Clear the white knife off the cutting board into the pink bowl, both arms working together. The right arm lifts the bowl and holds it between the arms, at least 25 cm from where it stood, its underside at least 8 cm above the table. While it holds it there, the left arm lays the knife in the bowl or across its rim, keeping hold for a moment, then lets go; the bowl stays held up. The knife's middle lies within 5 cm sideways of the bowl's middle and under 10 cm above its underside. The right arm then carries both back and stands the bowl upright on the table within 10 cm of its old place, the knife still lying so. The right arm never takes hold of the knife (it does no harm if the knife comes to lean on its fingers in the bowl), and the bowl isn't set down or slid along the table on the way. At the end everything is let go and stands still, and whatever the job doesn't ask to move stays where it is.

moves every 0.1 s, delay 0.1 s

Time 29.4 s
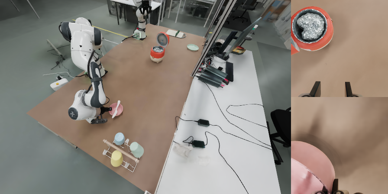C555 R434709360528581551405531502007e407584421 L504612592510597476408500461037e454560720

R507513493
R507513493
R507513493
R507513493
R506511494
R504508496
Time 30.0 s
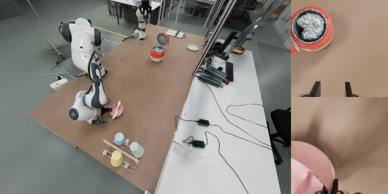C555 R436711359528582550405532501007e407585420 L504612592510597476408500461037e454560720

R502504497
R500502499
hold
hold
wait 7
R499501501500501500531
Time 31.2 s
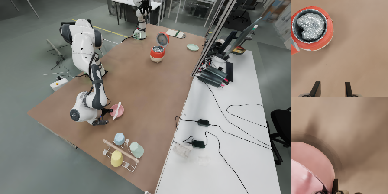C555 R436712358529582550405533501008e407586419 L504612592510597476408500461037e454560720

R499501501500501500531
R500501501500501500529
R501497501500500500520
R499487496500500499512
R497479491
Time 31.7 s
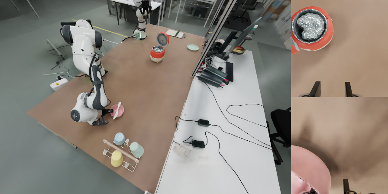C555 R436714358528582550405532501036e407587419 L504612592510597476408500461037e454560720

R492465483
R487453478
R482442475
R478438473
R479444477502499503500
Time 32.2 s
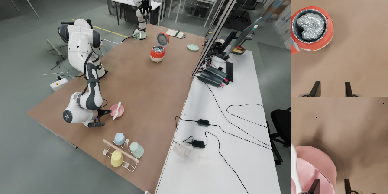C555 R434704350531582548406535502038e404586418 L504612592510597476408500461037e454560720

R481453481502499503500
R487469491502499503500
R491481498502499504500
R493489503503498504500
R494492505503498504500
